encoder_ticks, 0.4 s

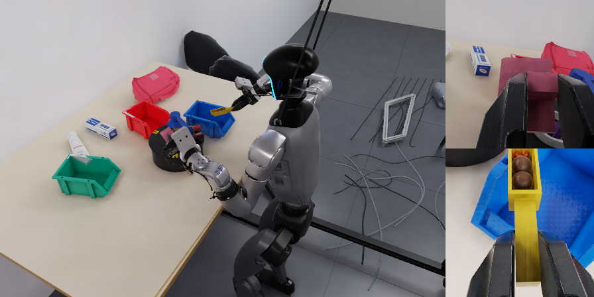R joints -3 -82 -12 -23 61 38 30, 285 -187 121, 60 52 -61, 71 -70 9, 12. L joints -23 13 43 -50 -50 72 -14, 297 165 219, 93 -36 9, -37 -89 27, 17. Camera -285 827 881, 40 -66 -64, -85 -52 0
2015,1114,1912,1786,2743,2483,2388,12,1788,2192,2539,1481,1483,2866,1891,17

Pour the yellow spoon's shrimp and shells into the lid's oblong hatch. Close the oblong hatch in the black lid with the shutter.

1569,1171,2271,1885,2654,2576,2532,0,1524,2278,2384,1568,886,3055,2719,0
